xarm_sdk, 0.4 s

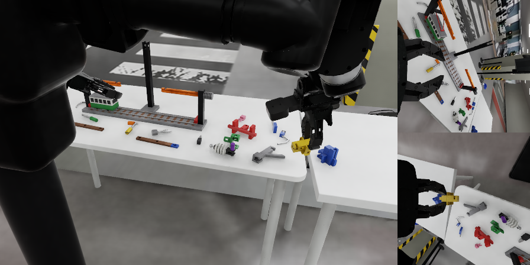R 359 -657 109, 39 -10 -91, 88 34 34, 22. L 425 2 184, 75 -41 -52, -55 -82 -14, 46. Camera -420 -484 559, 84 19 -50, 22 -98 1
right.set_servo_cartesian([358.6, -657.3, 109.5, 159.7, 12.7, 106.6])
right.set_gripper_position(217)
left.set_servo_cartesian([425.0, 2.2, 183.7, -165.5, -57.2, -46.0])
left.set_gripper_position(460)

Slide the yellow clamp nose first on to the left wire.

right.set_servo_cartesian([378.6, -554.5, 122.8, 149.3, -7.3, 103.5])
right.set_gripper_position(0)
left.set_servo_cartesian([421.2, -82.1, 204.3, -141.4, -64.4, -81.4])
left.set_gripper_position(449)
